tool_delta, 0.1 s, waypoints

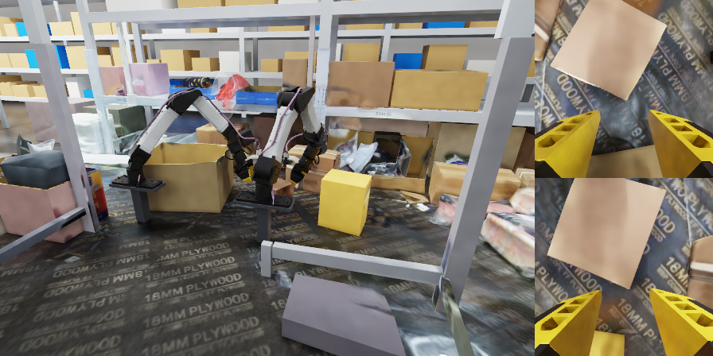R 132 532 1257, -40 91 12, 34 2 94, 62. L -75 529 1275, 46 87 -17, -24 -6 -97, 62. Camera 665, 0 38 92, 100 0 0

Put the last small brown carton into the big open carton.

R493503511499501499484 L495498512500500500484
